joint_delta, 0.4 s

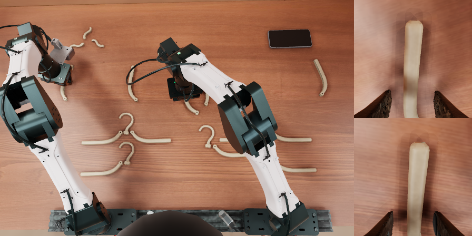R joints 34 141 113 -63 1 25, 390 10 13, 0 -1 -100, 15 -99 1, 38. L joints 21 141 113 -59 3 38, 455 421 14, 8 -3 -100, -28 -96 1, 39. Camera 13 11 930, 31 3 -95, 0 -100 -3

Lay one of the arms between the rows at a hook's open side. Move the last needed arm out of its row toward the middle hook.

R500499507496500499462 L501493497502501499461
